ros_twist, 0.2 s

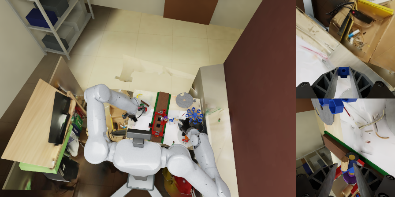R 344 -259 115, 67 43 -61, -69 6 -72, 27. L 354 113 48, -4 5 -100, 76 65 1, 18. Camera -155 -47 1355, 48 3 -88, 10 -99 2

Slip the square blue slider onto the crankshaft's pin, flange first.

right_twist: {linear: {x: -0.028, y: -0.046, z: 0.032}, angular: {x: -0.05, y: -0.05, z: 0.11}}
right_gripper: {position: 0.027}
left_twist: {linear: {x: 0.003, y: -0.007, z: -0.002}, angular: {x: 0.02, y: 0.01, z: 0.23}}
left_gripper: {position: 0.000}
